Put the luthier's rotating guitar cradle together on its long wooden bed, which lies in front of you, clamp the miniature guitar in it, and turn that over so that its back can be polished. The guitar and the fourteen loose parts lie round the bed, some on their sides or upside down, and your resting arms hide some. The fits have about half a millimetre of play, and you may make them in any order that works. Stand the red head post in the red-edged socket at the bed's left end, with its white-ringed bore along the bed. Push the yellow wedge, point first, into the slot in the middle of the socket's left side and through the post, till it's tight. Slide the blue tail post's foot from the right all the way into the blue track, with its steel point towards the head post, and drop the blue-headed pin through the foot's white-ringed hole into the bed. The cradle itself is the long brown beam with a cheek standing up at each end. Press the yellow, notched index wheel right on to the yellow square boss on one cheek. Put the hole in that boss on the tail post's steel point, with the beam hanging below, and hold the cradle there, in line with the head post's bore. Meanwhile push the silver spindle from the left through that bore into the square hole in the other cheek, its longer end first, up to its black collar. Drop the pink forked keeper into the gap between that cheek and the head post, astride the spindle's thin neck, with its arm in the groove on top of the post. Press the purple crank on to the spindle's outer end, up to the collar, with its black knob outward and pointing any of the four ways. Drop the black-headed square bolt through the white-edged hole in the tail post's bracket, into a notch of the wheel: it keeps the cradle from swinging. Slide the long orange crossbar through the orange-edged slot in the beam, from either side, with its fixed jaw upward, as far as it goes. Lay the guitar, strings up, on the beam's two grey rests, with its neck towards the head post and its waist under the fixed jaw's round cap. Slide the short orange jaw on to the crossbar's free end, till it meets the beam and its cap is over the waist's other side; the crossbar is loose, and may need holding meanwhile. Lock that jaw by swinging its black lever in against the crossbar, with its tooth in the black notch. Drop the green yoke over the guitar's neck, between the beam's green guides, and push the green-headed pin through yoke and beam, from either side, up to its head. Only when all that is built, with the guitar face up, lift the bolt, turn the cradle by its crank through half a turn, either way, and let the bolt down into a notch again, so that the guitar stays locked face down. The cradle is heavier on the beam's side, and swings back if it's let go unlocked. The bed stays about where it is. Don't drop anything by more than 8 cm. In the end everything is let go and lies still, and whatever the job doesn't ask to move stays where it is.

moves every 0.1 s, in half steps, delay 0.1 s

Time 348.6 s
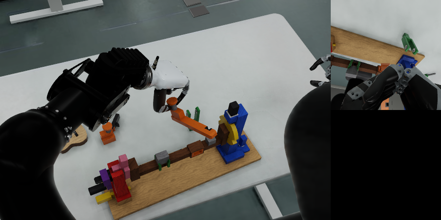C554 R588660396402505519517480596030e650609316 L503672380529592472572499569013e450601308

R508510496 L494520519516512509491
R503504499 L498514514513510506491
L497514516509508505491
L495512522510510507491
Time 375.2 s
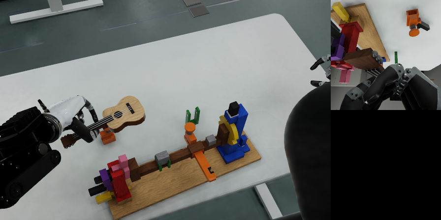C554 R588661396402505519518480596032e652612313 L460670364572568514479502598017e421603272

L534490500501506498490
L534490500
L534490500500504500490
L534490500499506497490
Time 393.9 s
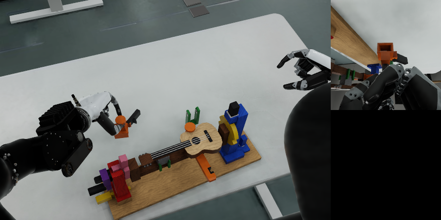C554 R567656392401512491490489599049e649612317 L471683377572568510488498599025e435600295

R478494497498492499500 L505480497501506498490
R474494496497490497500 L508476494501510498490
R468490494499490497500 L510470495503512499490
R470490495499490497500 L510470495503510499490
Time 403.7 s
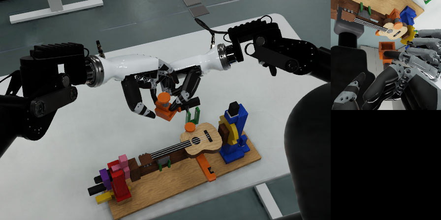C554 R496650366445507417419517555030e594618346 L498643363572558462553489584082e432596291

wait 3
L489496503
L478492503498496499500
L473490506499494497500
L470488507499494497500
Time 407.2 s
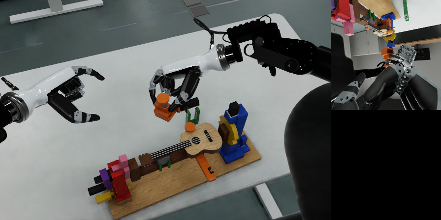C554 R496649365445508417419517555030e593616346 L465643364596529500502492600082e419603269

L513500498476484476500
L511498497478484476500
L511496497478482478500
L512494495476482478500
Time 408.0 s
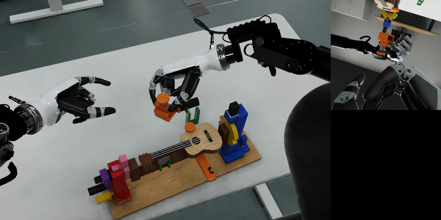C554 R496650365445507417419517555030e593616346 L471639364597495523480532593082e419602266

L513504492476482478500
L514500494476482478500
L514500494476482478500
L516498495478482478500
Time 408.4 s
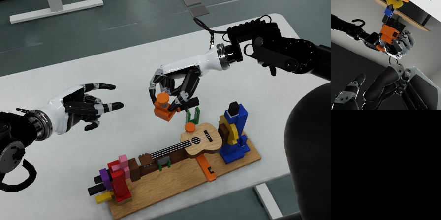C554 R496649365445508417419517555030e593615346 L474640363592485536475550583082e419603265

L516502495478482476500
L518504495480482477500
L518508495478482476500
L519510493478482476500
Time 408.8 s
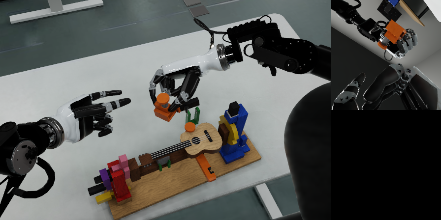C554 R496649365445508417419517555030e593615346 L478640362581476554475569568082e418603264

L519512492478482476500
L522510490479484474500
L523510488478484476500
L523512486476484476500
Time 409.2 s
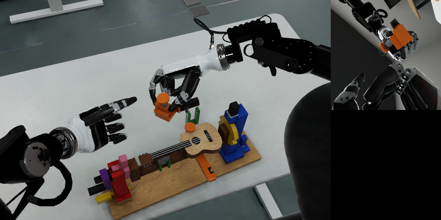C554 R496649365445508417419517555030e593615346 L481642361569472567480581555082e418604264

L526510483476484476500
L524512483476484476500
L525512481476484476500
L523514482478484478500
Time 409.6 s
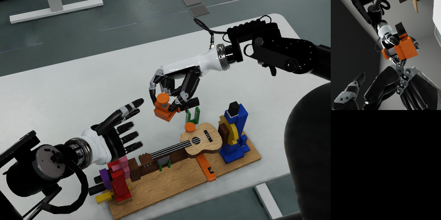C554 R496649365445508417419517555030e593615346 L485644359554473580490592538082e418605264

L517510486487492488500
L514510488487492489500
L514510488483488486500
L517510486485490487500
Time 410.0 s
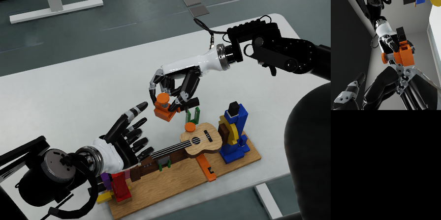C554 R496649365445508417419517555030e593615346 L488646356543478587498597526082e418606265

L515510486487490488500
L514510488487490488500
L514510488487490488500e503490509
L512508489488492490500e503486509
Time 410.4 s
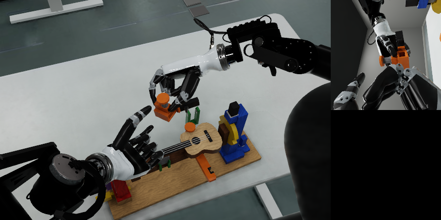C554 R496649365445508417419517555030e593615346 L491648354534484593506599515082e418607266

L514494496494494492500
L511500497492492491500
L512504495490494491500
L513506494490494493500
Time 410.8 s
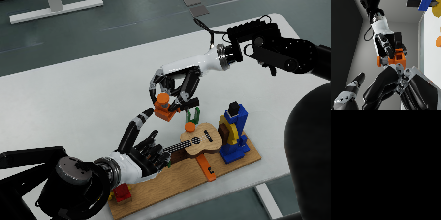C554 R496649365445508417419517555030e593615346 L493649353526488596513599509082e419605268

L512504495492494493500e504488514
L513502498494494494500e505484516
L513490506497494495500
L513496506495496494500
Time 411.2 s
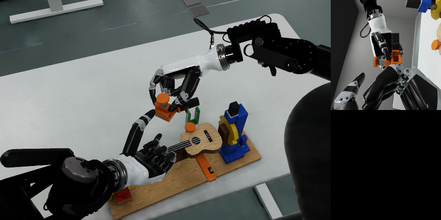C554 R496649365445508417419517555030e593615346 L494650353520493598517599504082e420604270

L511498504494496494500
L508498507494494494500
L510498507494494494500
L511500506495494494500e509484518
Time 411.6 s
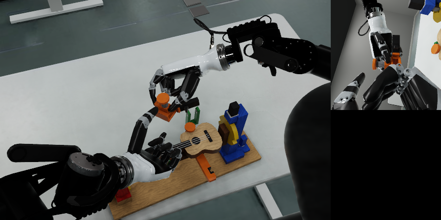C554 R496649365445508417419517555030e593615346 L496650354515497599522598499082e421604273

L507498504e506480513
L505488504
L502496501
hold
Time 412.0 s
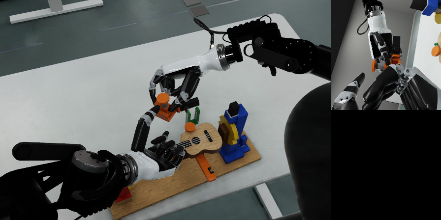C554 R496649365445508417419517555030e593615346 L497650355514498599523597499082e422602275

hold
L501500503
L502500507
L503500511
L503500511
L501500509
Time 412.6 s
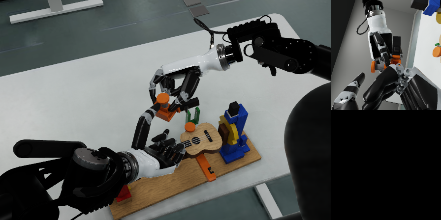C554 R496649365445508417419517555030e593615346 L497650356514498599523597499083e422602276

L501498509e507486511
L502498507e508484509
L503492509501500503500
L501498509
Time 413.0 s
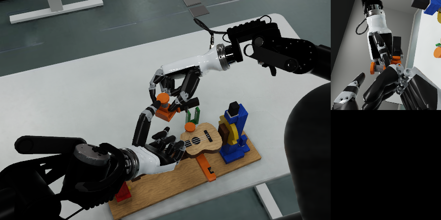C554 R496649365445508417419517555030e593615346 L497650358514498599523597499083e423601278

L501500511
L501500511
L503500509
L503500509
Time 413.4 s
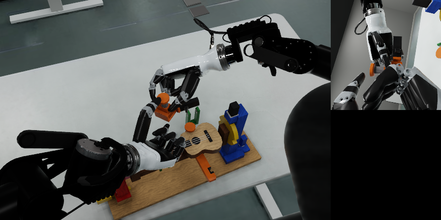C554 R496649365445508417419517555030e593615346 L497650360513498599522598499083e424600279

L502500507
L502500507e506486506
L501500509e508486509
L503492511
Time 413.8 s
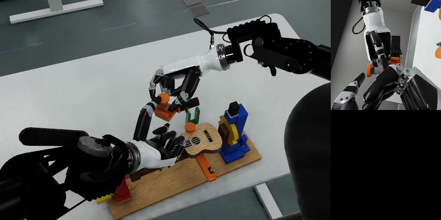C554 R496649365445508417419517555030e593615346 L497650362513499599522598498083e425599281

L503498511501500503500
L503500509
L501500509
L500500506
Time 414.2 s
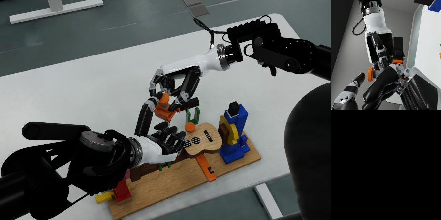C554 R496649365445508417419517555030e593615346 L498650363513498599521598499083e426599282

hold
hold
hold
hold
L500500500500500500460
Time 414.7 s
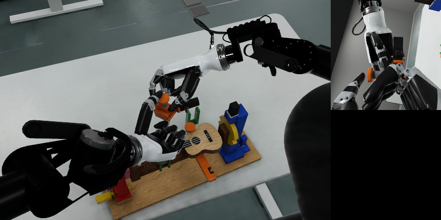C554 R496649365445508417419517555030e593615346 L498650364513498599521598499083e426599282

L500500500500500500460
L500500500500500500460
L500500500500500500460
L500500500500500500460
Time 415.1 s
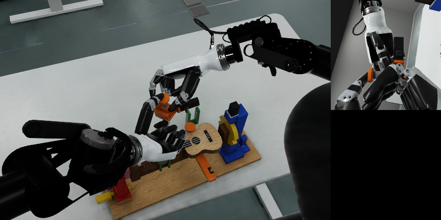C554 R496650365445508417419517555030e593615346 L498650364513498599521598499062e426599282

L500500500500500500460
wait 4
R500498500502500501540
R500498500502500501540
R500500500500500500540
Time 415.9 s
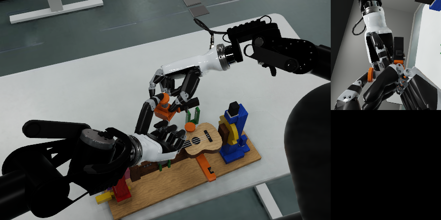C554 R496649365445508417418517555045e593615346 L498650364513498599521598499062e426599282

R501502503501502498531
R502502501501500498522
R500500500500500500509
hold
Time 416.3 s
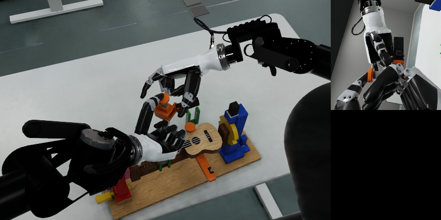C554 R496649365445508417419517556086e593614346 L498650364513498599521598499062e426599282

hold
hold
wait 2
R508496507
R516492516502502501500
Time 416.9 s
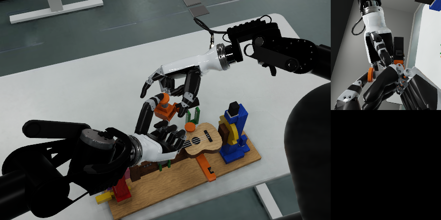C554 R496649365445508417419517555086e594614346 L498650364513498599521598499062e426599282

R520488523503506499500
R520488523
R520484517502504501500 L504504495500504500490
R523482514504506501500 L510506488499506502490
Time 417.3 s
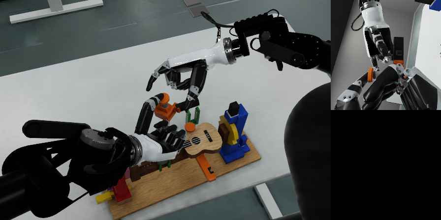C554 R499647369443509418420517558086e596613346 L498650364514498599521598499062e426599282

R525480512504508501500 L509510486497506501490e504490501
R525478514504508501500 L509510484497506501490
R523478514504508501500 L512500487499506502490
R522480511504508501500 L511504487499506502490
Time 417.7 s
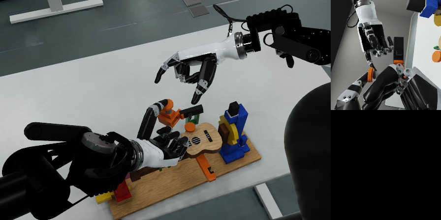C554 R504644371439510422423515562086e602611346 L500652361518500598520598497062e426598283

R525490514504506501500 L513510485499508502490
R526498519504506501500 L518514485497508501490
R525504521502508501500 L519516485497508501490
R525506521500506500500 L519516485498510499490
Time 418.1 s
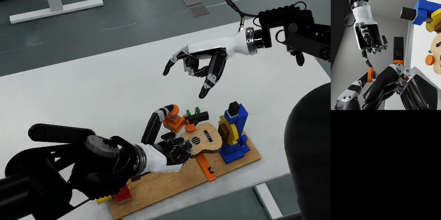C554 R508642374435511425426513566086e607610345 L503653358523501597519598495062e426598283

R527506521500506500500 L520516483498510499490
R527506519500508500500 L519516485497510501490
R527506519502508501500 L520516483497510501490
R520506515 L514514490498506499490
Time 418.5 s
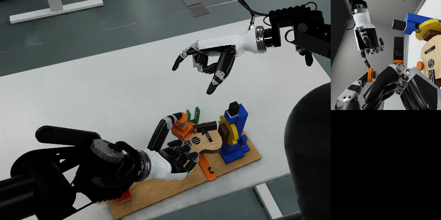C554 R513643378431511428429512570086e610610344 L508657355531502595518598492062e427599285

R521506513500504500500 L512512487498506499490
R525506514500506500500 L514512483499510502490e506492506
R531506514503506499500 L517512480499510502490e508490509
R531506514503506499500 L520504483501510503490
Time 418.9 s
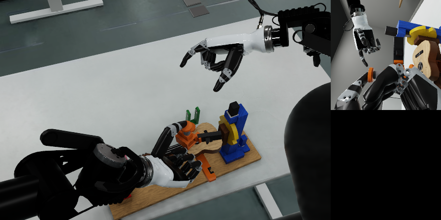C554 R517643380429511430431511572086e613610344 L510659352535503594518598490062e428599286

R529506514502508501500 L519510481499512502490
R529508514502508501500 L517512480499512502490
R531508514502506501500 L517512480499510504490
R524506512 L513510485499506502490
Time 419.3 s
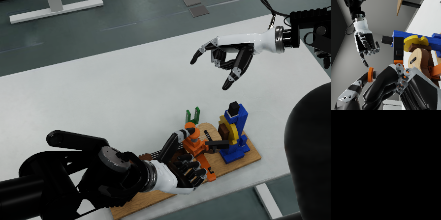C554 R522644382426512434434509575086e618610342 L513661349542503591516598489062e428599287

R521510507500506500500 L512512487497508501490
R525514506502508501500 L511516487497510501490
R530518505502508501500 L511516487498510499490
R530518505502506501500 L512516487496510499490
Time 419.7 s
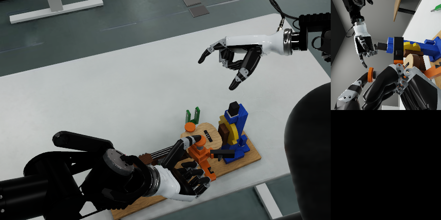C554 R527647384423512437438508578086e622611340 L517663345549505587514598487062e429599289

R528518505502506501500 L512518487496510501490
R527518507501508503500 L512518489496510501490
R528518505501508503500 L511518487496510499490
R520514504 L507512492
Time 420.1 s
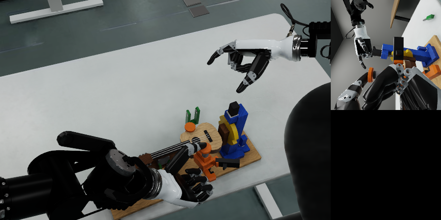C554 R532650385420512441441505581086e625612339 L519667342556507583514598483062e430601290

R507506504501500496500 L507514492500504500490
R496502507502498492500 L510518488501504503490
R489500507502496492500 L511522485501504503490
R489500507502496492500 L515522480500506500490
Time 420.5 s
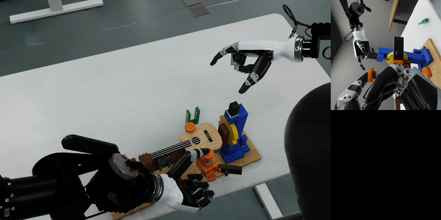C554 R533651386421515441441506581086e625612339 L521669341557507582512598483062e431602291

R489502507502496492500 L515522480500506500490
R489502507502496492500 L514522481500506500490
R489500507501496492500 L514522481499508502490
R492500506502498494500 L511518485
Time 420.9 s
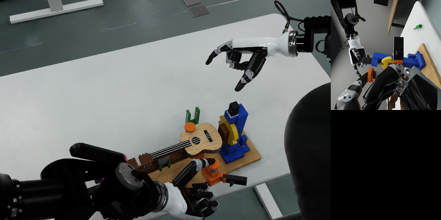C554 R530651387423519439440509579086e622611341 L524673337561507579511598483062e432605293

R490498505502496492500 L509520490503504503490
R488496505503494490500 L512524489507504504490
R484492505504492489500 L514526490507504504490
R484494503504492489500 L515528486505506504490
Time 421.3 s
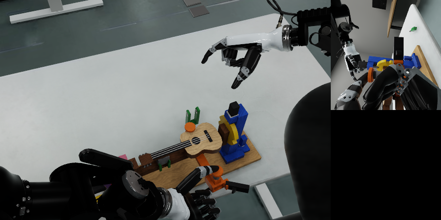C554 R528650388427526436437512577087e617609342 L526678335563505577508599487062e434608296

R482492503503492490500 L514528488505504504490
R484494503503494490500 L513526492507504504490
R479498500506490487500 L509516492
R474500496508486482500 L503506497
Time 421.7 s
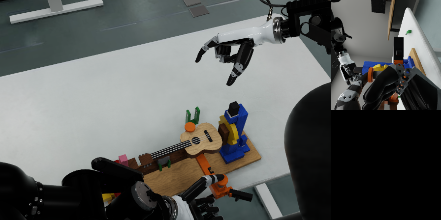C554 R525650389432532434434514574087e611608344 L528682333565504576505599490062e436611298

R469500492506486481500
R475506488505488485500
R480514483504490487500
R486518483504490487500
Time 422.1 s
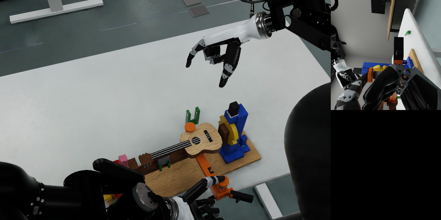C554 R520651387443542430430519569087e603605345 L529683333566504575505599491062e436612299

R486518483506490487500
R490514486506492489500
R493516483504492489500
R497520482504492487500
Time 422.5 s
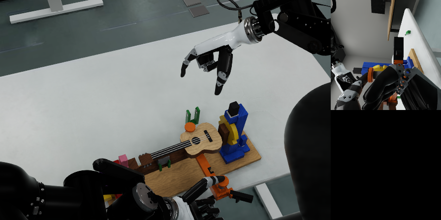C554 R517655383452550428428524565087e598604345 L528683333566504575505599491062e436612299

R498520480504490487500
R498520480504490487500
R497516482504494489500e482482496
R497518482502492486500e477482495
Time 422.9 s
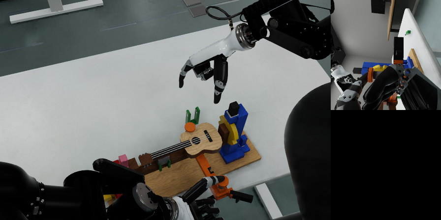C554 R517659380460555427426528562087e596603345 L528683333566504575505599491062e436612299

R499518485505488483500
R495520482505488483500
R496514486504492487500
R497516489504490487500
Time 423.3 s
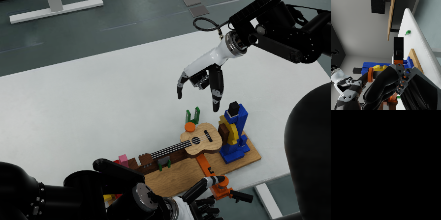C554 R516663376471561426425534557087e590601345 L528683333566504575505599491062e436612299

R497520489505488483500
R493522483506486481500
R495512488504492487500e467490492
R497514491504494489500e473490492
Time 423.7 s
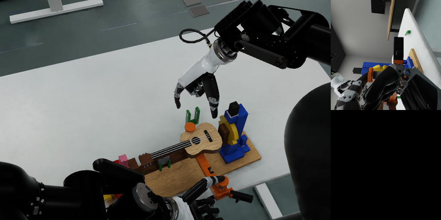C554 R515667373484566426425541552087e584601344 L528683333566504575505599491062e436612299

R500520494508492488500
R497524489508490488500
R499524491509492486500
R498514493505494491500
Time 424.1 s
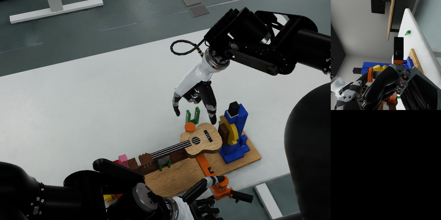C554 R515672371494570429426545551087e580600342 L528683333566504575505599491062e436612299

R504512495503492490500
R510516501504492489500
R507516498502492488500
R507516498501494490500
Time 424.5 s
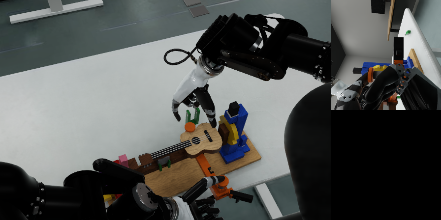C554 R516675371503572431427549548087e576601341 L528683333566504575505599491062e436612299

R507514498503494490500
R508512501502494492500
R507510498500496494500
R506508495502496494500
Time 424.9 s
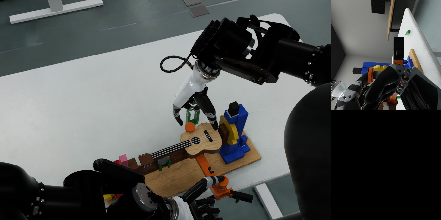C554 R517678370511573432428553545087e572602341 L528683333566504575505599491062e436612299

R506508495502496494500
R505506497502496494500
R505506497502496494500
R506506495502496494500
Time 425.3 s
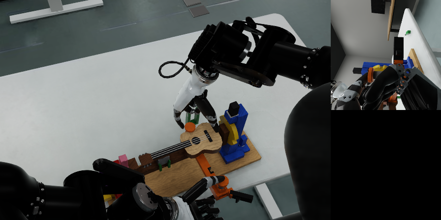C554 R518679369515573433428554543087e571603340 L528683333566504575505599491062e436612299

R508506496502498494500
R508506496502498494500
R508506496500496494500
R506506495500496494500
